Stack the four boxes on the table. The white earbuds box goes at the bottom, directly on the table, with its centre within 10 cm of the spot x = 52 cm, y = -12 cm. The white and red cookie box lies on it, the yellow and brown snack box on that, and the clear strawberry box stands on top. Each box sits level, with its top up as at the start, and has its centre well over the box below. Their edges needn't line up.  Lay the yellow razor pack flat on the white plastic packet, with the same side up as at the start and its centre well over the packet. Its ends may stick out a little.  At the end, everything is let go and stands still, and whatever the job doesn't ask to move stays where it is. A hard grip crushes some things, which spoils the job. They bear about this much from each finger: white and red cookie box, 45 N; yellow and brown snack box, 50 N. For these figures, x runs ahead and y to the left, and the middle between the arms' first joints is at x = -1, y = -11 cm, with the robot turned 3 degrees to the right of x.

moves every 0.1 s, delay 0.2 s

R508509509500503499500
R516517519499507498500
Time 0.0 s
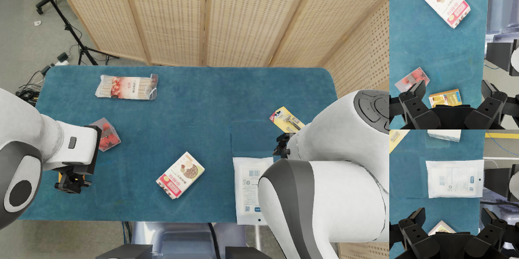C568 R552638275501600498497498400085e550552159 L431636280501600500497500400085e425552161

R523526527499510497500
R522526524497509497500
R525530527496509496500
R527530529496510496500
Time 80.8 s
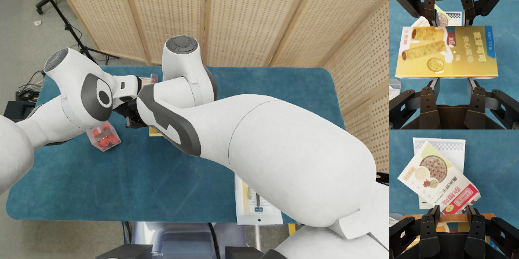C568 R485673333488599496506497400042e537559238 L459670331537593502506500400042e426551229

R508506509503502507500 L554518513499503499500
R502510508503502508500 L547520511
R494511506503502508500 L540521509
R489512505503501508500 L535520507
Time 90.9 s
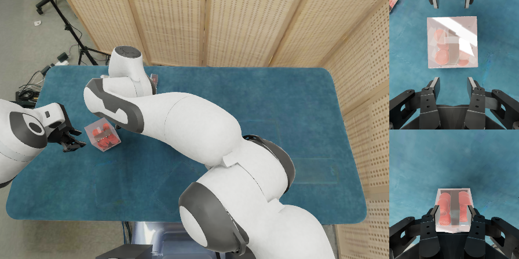C568 R421691333461589477550500413042e517594260 L391688316520597512550501413042e414551227

R496517504 L502522509501498497500
R496517504 L502522509501498497500
R494514502 L504519511501498497500
R493512501 L506517512
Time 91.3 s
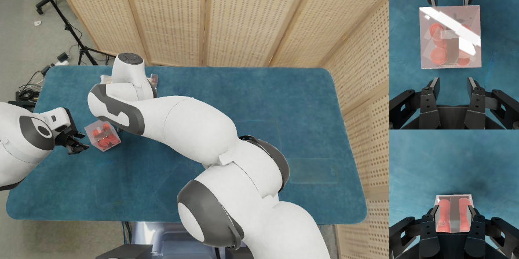C568 R420696333461589477550500413042e516597261 L391694315521597512550500413042e412553231

R489507499 L510512515
R486504497500499500500 L513508517
R482500494499499501500 L516504519501499497500
R480499491498499502500 L518503519501499497500
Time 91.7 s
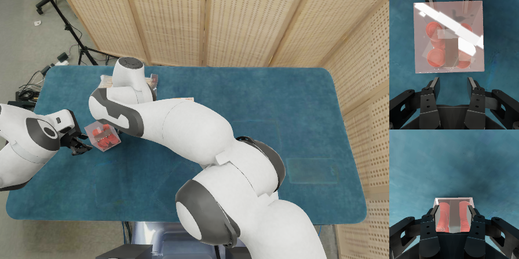C568 R418699332461589477550500414042e515599261 L393697316521597512549500413042e411554233

R482495491 L519499519501498497500
R482491490497500502500 L521496519500498496500
R491479492497501502500 L529483520500498496500
R498467492497501502500 L536472520500499496500
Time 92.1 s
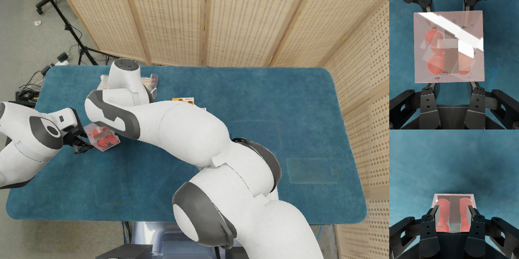C568 R416699331461589477551500414042e514599261 L394697318521597513548501413042e411554234

R516454494497502502500 L553459522500500496500
R532444493496502502500 L568448521500502496500
R526453487496501502500 L563457515499502497500
R514466481495500502500 L551471508498502497500
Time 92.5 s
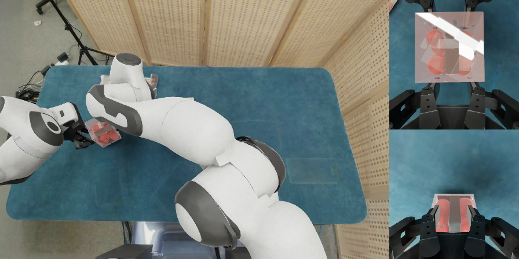C568 R421692336460589479549502413042e517595261 L399690322521597515549502413042e414553231

R498480475495499502500 L535486502497501497500
R487491473495499502500 L524497499497500497500
R483495473495499502500 L520501499497500497500
R482494476496499502500 L520500501497500497500
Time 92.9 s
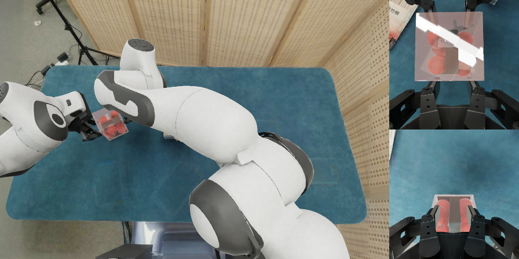C568 R429685337460589479548501412042e521588260 L407682324522596515548503412042e418550227

R482492478496499503500 L520499503498500497500
R482491479496499503500 L519498505498500497500
R482491479496499503500 L519498505498500497500
R495483481496500503500 L532490507498500497500
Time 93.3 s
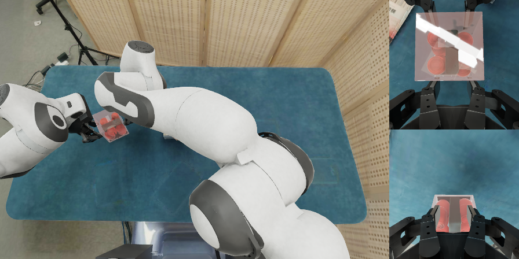C568 R430686336460589479548501412042e522587259 L407683323522597514548502412042e419550226

R507475484496501503500 L544482510498501497500
R520469486497501503500 L557475513498502497500
R529463488497501503500 L566470514499502497500
R533461487497501502500 L570468513498502497500
R521468483496501502500 L558475509498502497500
R519470482496501502500 L557477508498502497500
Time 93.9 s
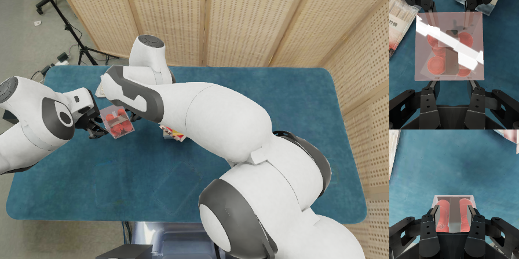C568 R440680339460589480546501411042e527582258 L418677326522596515546503411042e421549224

R519472482496501503500 L556478508497502497500
R523472483496501503500 L561477509497502497500
R518474483496500503500 L556480508497502497500
R520473484496500502500 L559479509498502496500
